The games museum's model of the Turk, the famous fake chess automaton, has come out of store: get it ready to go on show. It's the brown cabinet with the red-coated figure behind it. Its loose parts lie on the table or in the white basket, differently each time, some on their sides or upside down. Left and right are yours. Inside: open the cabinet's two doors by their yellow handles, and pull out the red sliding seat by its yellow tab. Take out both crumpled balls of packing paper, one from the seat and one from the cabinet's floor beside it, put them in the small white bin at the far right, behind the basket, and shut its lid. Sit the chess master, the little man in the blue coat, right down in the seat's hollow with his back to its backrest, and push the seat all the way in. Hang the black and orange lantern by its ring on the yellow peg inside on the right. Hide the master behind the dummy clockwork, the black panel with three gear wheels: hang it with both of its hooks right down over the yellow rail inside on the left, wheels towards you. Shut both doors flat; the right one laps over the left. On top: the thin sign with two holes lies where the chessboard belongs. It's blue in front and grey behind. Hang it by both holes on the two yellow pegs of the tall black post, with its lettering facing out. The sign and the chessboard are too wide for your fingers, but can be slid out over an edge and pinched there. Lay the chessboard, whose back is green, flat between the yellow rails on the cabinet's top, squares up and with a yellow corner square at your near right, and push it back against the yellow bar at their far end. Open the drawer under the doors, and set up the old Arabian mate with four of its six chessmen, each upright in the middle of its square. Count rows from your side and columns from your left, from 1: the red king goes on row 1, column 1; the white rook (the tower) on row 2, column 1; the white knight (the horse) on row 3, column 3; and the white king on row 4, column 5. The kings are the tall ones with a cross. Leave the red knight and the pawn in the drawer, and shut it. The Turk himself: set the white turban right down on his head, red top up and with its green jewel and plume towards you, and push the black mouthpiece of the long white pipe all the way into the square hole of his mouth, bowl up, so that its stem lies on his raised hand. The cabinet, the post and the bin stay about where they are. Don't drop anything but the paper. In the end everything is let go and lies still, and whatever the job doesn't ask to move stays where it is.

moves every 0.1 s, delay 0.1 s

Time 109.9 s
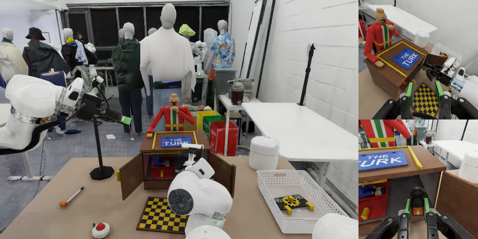C520 R515621461518524595598499482026e524587292 L455570441583544534550467420042e348534315

R497499524
R497500516
R498501511
R500501511
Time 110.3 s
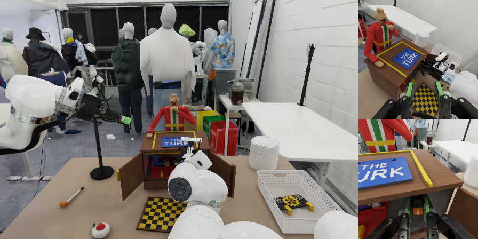C520 R515621469517525595598499482026e520586302 L455570441583544534550467420042e348534315

R499500512
R498500512
R498500511
R499501511
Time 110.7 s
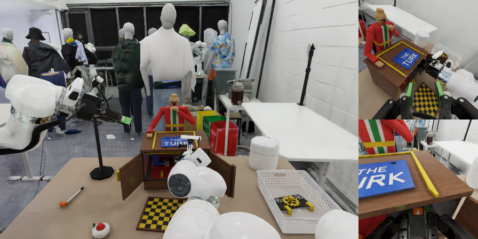C520 R515621473517524595598499482026e519586306 L455570441583544534550467420042e348534315

R499501506
R499500502
R500503499
R500506499
